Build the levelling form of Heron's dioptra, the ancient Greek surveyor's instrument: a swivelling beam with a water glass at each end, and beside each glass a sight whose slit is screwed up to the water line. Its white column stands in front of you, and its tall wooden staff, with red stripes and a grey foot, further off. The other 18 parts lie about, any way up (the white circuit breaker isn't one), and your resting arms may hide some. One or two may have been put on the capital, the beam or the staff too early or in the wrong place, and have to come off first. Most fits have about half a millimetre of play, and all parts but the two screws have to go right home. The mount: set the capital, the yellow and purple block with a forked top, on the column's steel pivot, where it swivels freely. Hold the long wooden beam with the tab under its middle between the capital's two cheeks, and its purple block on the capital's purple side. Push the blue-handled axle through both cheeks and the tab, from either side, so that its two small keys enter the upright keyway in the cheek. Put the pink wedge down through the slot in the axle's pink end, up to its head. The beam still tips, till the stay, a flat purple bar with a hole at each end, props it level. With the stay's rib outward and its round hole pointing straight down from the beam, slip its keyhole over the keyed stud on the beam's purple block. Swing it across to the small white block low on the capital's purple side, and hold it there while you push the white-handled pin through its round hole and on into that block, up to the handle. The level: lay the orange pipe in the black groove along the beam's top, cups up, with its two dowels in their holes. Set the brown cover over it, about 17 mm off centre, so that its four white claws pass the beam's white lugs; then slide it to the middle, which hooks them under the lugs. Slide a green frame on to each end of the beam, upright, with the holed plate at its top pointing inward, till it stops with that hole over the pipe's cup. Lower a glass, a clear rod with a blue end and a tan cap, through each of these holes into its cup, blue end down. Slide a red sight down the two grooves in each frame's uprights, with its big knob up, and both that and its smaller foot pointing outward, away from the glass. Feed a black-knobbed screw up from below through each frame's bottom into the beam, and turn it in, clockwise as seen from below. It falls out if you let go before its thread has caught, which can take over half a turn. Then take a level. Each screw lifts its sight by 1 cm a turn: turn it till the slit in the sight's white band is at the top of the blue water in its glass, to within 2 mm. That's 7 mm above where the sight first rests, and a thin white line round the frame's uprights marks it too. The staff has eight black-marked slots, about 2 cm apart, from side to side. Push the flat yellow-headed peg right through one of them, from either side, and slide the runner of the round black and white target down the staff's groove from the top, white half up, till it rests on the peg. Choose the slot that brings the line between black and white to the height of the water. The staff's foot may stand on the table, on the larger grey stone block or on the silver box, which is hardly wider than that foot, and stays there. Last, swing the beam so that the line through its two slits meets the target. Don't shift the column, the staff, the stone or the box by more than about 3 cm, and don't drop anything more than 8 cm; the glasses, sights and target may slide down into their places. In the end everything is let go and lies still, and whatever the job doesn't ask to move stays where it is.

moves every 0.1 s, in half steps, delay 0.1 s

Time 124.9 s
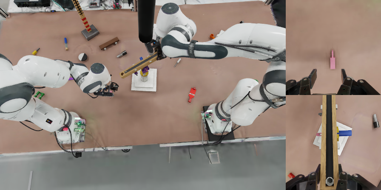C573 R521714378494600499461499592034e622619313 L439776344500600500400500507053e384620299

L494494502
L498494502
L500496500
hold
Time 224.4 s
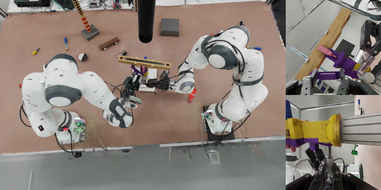C573 R496749349402480503480598502013e590646350 L490735361540474588555584500048e422642311

R502498524
R502498524
R502498524
R502498524
R502498524
R502498524
R502498524
R502498524
R502498524
R497496518498510500490
R493494514498516500490
R495496514500516500490
R501496512500510500490
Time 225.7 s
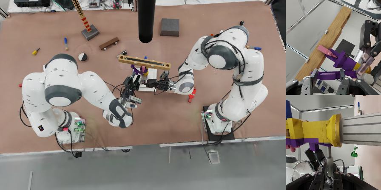C573 R495749350402481508481598503013e590646349 L489735361540474588554584500047e422642311

R504498500 L504500496
R507500484 L504500496
R505502480 L504500496
R505502478e505508512 L504502496
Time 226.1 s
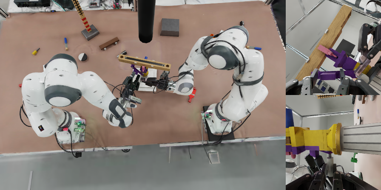C573 R495749354403481513481598504013e590646349 L489735361540474588554584500047e422641311

R503504478e505508514
R501504478
R499504478500494502490
R498504476500494502490
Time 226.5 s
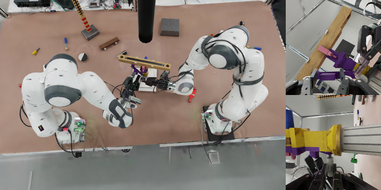C573 R495749354403481513481598504013e590646350 L489735360540474588554584500047e422641311

R498502476500494502490
R496500474498492502490
R496498472498492502490
R498496472498492502490
R500496472498492502490
R502494472500492502490
R502498472500492502490e511504515
R502500472500492502490e511506517
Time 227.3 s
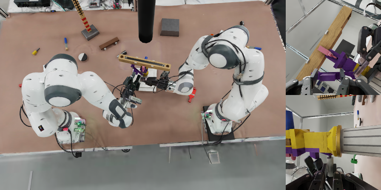C573 R495749355403481514481598504013e591646350 L490735360540474588555584500047e422641311

R502500472500492502490
R502500470500492502490
R502500468500490502490
R502500468500490502490
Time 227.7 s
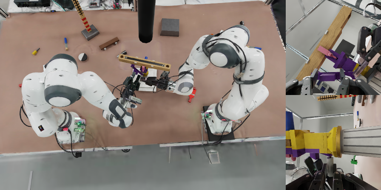C573 R495749355403481515482598504013e592646351 L490735360540474588555584500047e422641311

R502500468500490502490
R502500468500490502490
R502500472500492502490
R499500478500494500490
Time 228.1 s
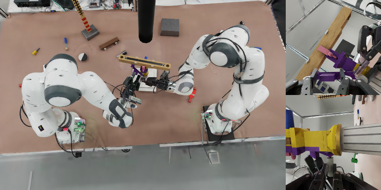C573 R495749354403481513481598503013e592646352 L490735360540474588555584500048e422641311

R501500484
R501500490
R500500494
hold
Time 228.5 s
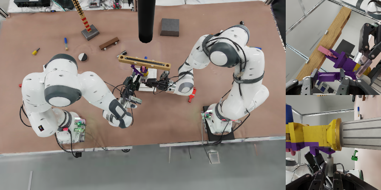C573 R495749352403480511481598503013e592647352 L490735360540474588555584500048e422641311

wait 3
R500500504
R499500508500502500490
R499500512
R499500516500506500490
R499500514
R499500516
R499500514
R499500514
R499500514
R499500514
R499500514
R499500514
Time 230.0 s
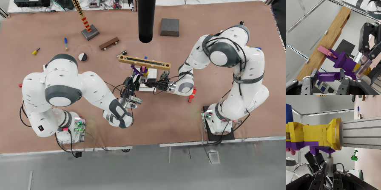C573 R495749352403481511481598504013e592647352 L490735360540474588555584500048e422642311

R499500512
R499500508
R500500506
R500500504
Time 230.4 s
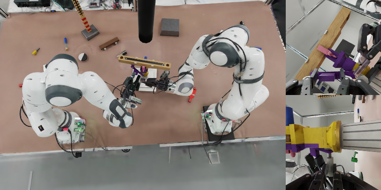C573 R495749353403481513481598504013e592647352 L490736360540474588555584500048e422642311

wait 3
R500500504
R501500508
R501500510
R503500512500498500490
R503500516
R505500518
R505500520
R507500522
R507500522
R507500520
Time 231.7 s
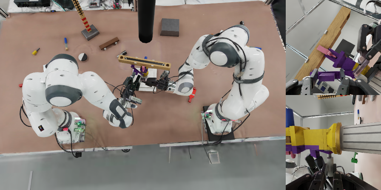C573 R495749354403481513481598504013e592647352 L490736360540474588555584500048e422642311

R507500518
R507500516
R505500510
R504500504
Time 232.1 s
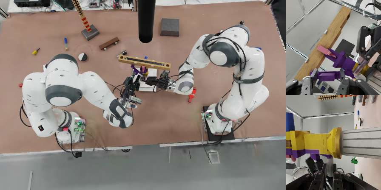C573 R495749356403480513481598504013e592647353 L490736360540474588554584500048e422642311

hold
hold
hold
hold
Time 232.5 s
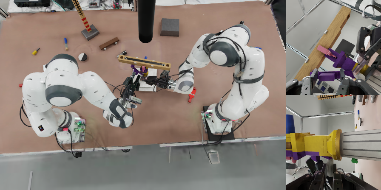C573 R496749356403480512480598504013e593647353 L490736360540474588554584500048e422642311

hold
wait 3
R502500498500498500526
R502500498500498500526
R500500498500498500526
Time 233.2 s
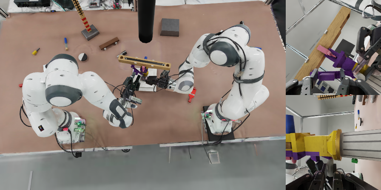C573 R496749357403480512480598504017e593647353 L490736360540474588554584500048e422642311

R500500494500498500518
R497500488500496500505
R495502486
R495502490
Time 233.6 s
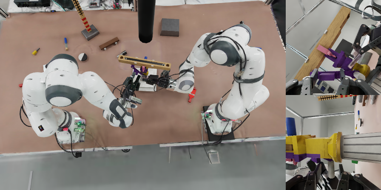C573 R496749357403480512480598504039e593647354 L490736360540474588554584500048e422642311

R497502492
R497502492
R496502494
R498502496
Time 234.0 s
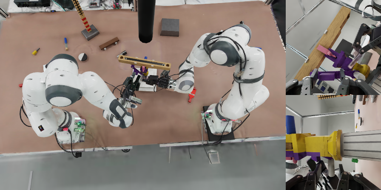C573 R496749356403480511480598503039e593647353 L490736360540474588554584500048e422642311

hold
hold
R500502504
hold
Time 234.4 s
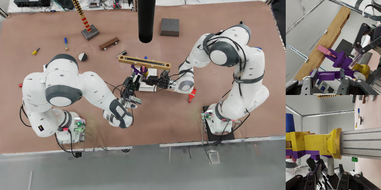C573 R496749356403480511480598503039e593647353 L490736360540474588554584500048e422642311

hold
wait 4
R498500502500502500516 L496496494
R500500502500502500516 L493494488
R500500502500502500515 L486484471
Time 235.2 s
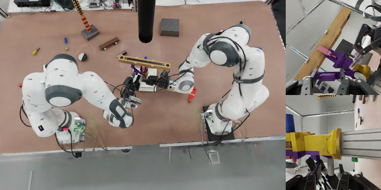C573 R496749356403480511480598504045e593647353 L490735360540474588555584500048e422641311

L479476455
R506498500 L482454433494498498500
R512496501 L489436417490498495500
R530488498 L508418404482498493500
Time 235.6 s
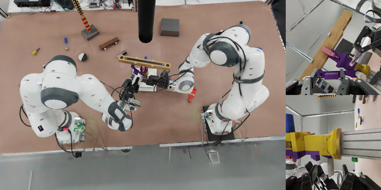C573 R496749356403480511480598504055e593647353 L488733354539476589555584499048e420639307

R548480495 L523406397477498490500
R574472497500500498500 L541414388469498488500
R594462496502498496500 L554426381465496486500
R614462509505496490500 L559458388463494486500
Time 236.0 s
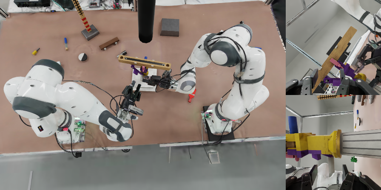C573 R500750356402481511482598503055e595645352 L492722338537486592560579488048e410629297

R627464522507494484500 L563488396463494486500
R640476539510490475500 L551512427471492490500
R647486552512486467500 L539526454478492495500
R650494562515484461500 L523530483486492499500
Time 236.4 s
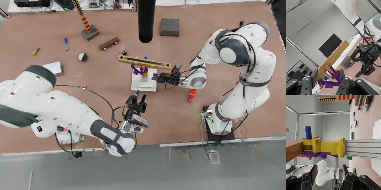C573 R517748360401490507490599506055e604637348 L499716321537498593565572475048e404626290

R652498566517484459500 L516532497490492501500
R650502566519484457500 L510528503492492501500
R648506564519484457500 L510524503494492500500
R646512564519482457500 L510520505494492500500
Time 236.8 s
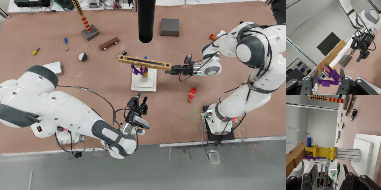C573 R539750372401512498511598515055e617628340 L500718319536501593566571474048e405626290

R642514567517482457500 L510518505496492500500
R642518573517482457500 L508516505496494500500
R641520575517482457500 L504512504
R641522575517482457500 L500508504
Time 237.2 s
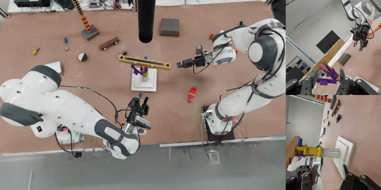C573 R561753384406534492532592525055e626623334 L502720319535503594566570473048e408627291

R641524575517480457500 L498500504
R643524575517480457500 L498496502
R643526575517480457500 L498494500
R645526575517480455500 L498494498
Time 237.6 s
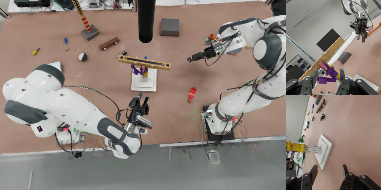C573 R582756396418556488548579537055e629623332 L502721320533504594566570474048e409628293

R647530576515480455500 L498494498
R647532576515480455500 L498494500
R647538576513480457500 L498496502
R649544576513480457500 L498496502
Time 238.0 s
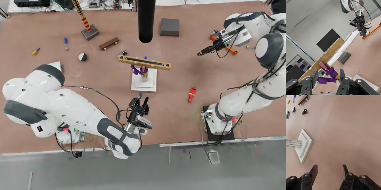C573 R603758408434574489562562549055e631623333 L502721320533504594566570474048e409628293

R653550576511480455500 L498496502
R655554578509478454500 L498496502
R655554578509478452500 L498496502
R655554580509478452500 L498496502
